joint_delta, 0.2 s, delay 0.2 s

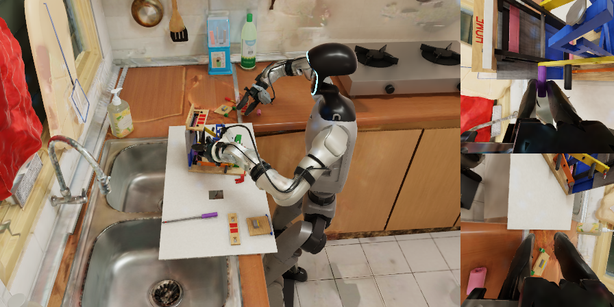R joints -57 -91 83 33 13 -59 24, 303 -259 62, 53 55 -65, 68 19 71, 30. L joints -42 48 -35 -10 15 22 -33, 405 78 116, 77 -47 -43, -50 -3 -87, 13. Camera 143 1033 919, 12 -76 -64, -99 -16 0

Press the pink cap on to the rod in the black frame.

R492463515478542535585501 L500500500500500500500487
